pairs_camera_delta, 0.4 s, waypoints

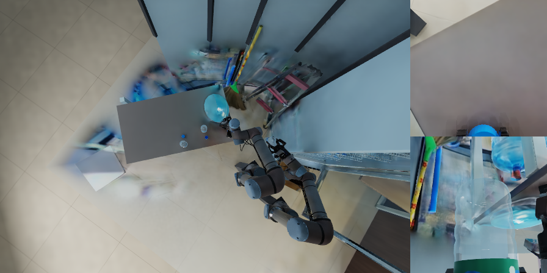R 504 28 1263, -53 -73 44, -83 56 -6, 54. L 216 -61 1489, 1 11 99, -96 -27 4, 30. Camera 1488, 0 -10 -99

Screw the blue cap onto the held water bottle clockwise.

R: position x=+0 y=+0 z=+0 rotation rx=+0.0 ry=+0.0 rz=-0.1 grip=-40 | L: position x=+2 y=-3 z=-24 grip=-30
